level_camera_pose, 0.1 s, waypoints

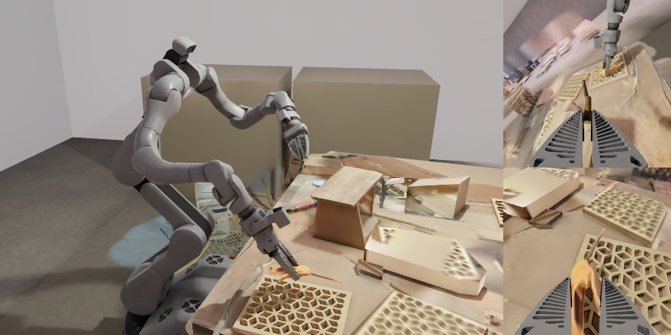R 137 784 1197, 61 79 -9, -9 -5 -100, 54. L 204 555 1645, 19 47 -86, -80 59 15, 14. Base. Camera 867, 0 34 94, 100 0 0
R534696549561579491491495400054 L551639661519547414420559515014 B500500500

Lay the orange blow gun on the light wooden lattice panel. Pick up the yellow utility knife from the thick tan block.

R534696549560579491492495400020 L541638655512550414427563526000 B499500500
